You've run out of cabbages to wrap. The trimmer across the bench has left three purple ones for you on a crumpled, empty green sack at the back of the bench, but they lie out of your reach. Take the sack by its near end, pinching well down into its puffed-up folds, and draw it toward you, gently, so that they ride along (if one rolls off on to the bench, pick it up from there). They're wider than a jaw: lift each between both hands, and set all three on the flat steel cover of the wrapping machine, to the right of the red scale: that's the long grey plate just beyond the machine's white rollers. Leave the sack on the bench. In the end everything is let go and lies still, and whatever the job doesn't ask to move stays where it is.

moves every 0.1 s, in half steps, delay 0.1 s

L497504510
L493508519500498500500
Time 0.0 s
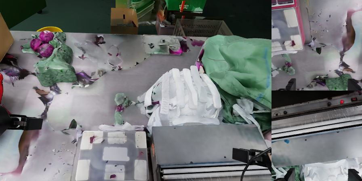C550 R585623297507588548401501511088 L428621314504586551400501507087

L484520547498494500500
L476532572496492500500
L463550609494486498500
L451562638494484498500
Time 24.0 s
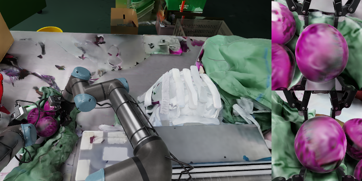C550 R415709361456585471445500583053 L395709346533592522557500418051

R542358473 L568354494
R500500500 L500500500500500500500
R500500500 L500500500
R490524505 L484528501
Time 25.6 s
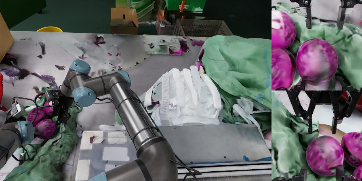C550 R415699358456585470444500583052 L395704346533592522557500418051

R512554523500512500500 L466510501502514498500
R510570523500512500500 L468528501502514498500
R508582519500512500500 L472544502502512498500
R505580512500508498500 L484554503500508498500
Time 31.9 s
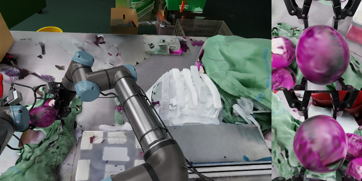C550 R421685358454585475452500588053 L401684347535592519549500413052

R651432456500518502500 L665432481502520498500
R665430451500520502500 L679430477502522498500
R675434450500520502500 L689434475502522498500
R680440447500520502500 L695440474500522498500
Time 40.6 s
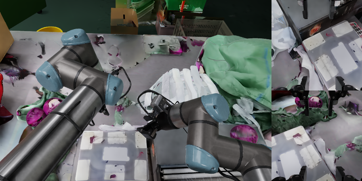C550 R510660337448581526545500589052 L480659352532594484455500411051

R284566586502510502500 L295564593502508504500
R285570590502508504500 L295568597502508504500
R285570592502508504500 L295568599502508502500
R287572592502508504500 L295570599500508502500
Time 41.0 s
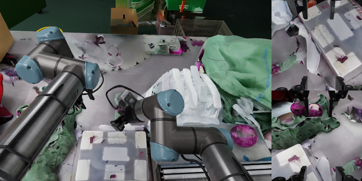C550 R485668348449581528549500587052 L455667363530594484451500413051

R287572592502508504500 L295570601500508502500
R287572592502510502500 L295570601500508502500
R287572594502510502500 L295570601502508502500
R287572594502510502500 L295570599502510504500
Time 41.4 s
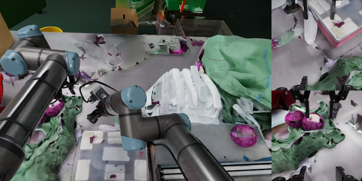C550 R459676359448580531552500586052 L431676376528594483448500414051

R297574589502508502500 L303572594502508504500
R304578584502508502500 L313574589500508502500
R333578572 L338576575500506502500
R356578560 L361576563
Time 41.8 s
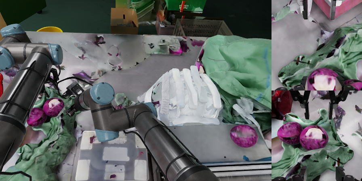C550 R434685370449579533555500584052 L407684388527595483445500416051

R395566543 L397566544
R424554530 L424554532
R453536520 L453536520
R473522512 L473522510
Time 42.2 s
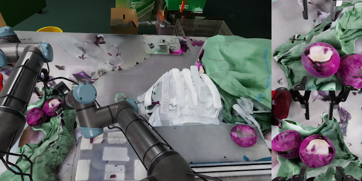C550 R420693376449579534556500583052 L393692394526595483444500417051

R487512507 L486510505
R494506502 L494504502
R498504502
hold
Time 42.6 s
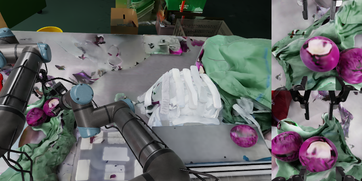C550 R417695377449579534556500583052 L391694395526595483444500417051

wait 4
R500508498500502500500 L500510500500502500500
R498518498500504500500 L500520502500504500500
R496546494500508500500 L502546502500508500500
R491570493498512500500 L502570504500512500500
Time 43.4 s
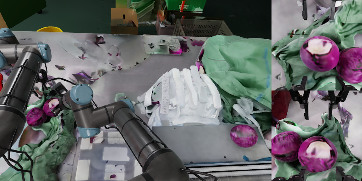C550 R417696378449579535556500583052 L391695395526595482444500417051

R490590495498512500500 L504590502500512500500
R490600495498510500500 L506600502500512500500
R492596499500508500500 L508596499500508500500
R492588499 L508588497
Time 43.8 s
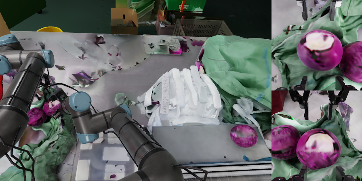C550 R416705377451579537560500580052 L391704396525595481440500420051

R492574501 L510574495
R492562503 L509562493
R489546507 L513546489
R485534509 L515534487
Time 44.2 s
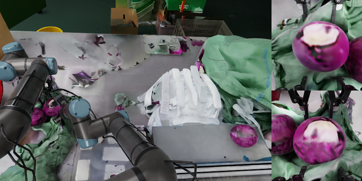C550 R415715377452579538562500579052 L392713395525595481439500421051

R481520514 L521524482
R479512516 L523514482
R481506514 L521506482
R485502513 L521506482
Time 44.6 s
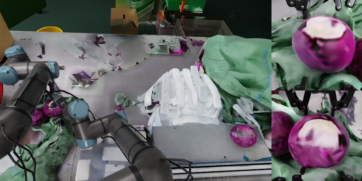C550 R414718378452579538562500579052 L393716394524595481439500421051

R489500509 L517506485
R493500507 L513506487
R496500504 L509508489
L505508492
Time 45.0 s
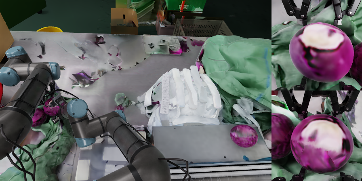C550 R412718380452579538562500579053 L395716393524595482439501421052

L503508492
L504508494
L504508494
L503508492
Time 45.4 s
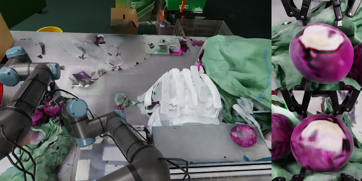C550 R412718380452579538562500579053 L395716393524595482438501421052

L503508492
L503508492
L503508492
L504508494
L504508494
R498498500 L505506494
R498496502 L505506494
R496492504 L505502494
R494490504 L507498493
R495478506 L507488493
R493468507 L509478491
R493450507 L509460491
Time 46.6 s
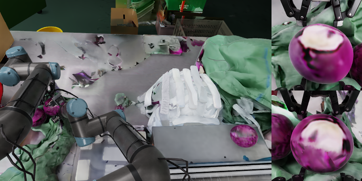C550 R412718380452579537562500579053 L395716393524595482438501421052

R492432505 L509442493
R492408505 L510422497
R494394504 L512408495
R498382502 L516396495
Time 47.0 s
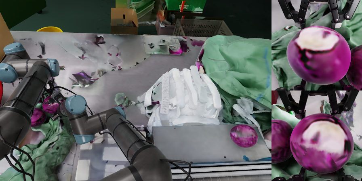C550 R412713380453580537562500579053 L395710393524595481439500421052

R502372500 L519388492
R508370497 L525386490
R512370495 L529386490
R510388495 L527404490
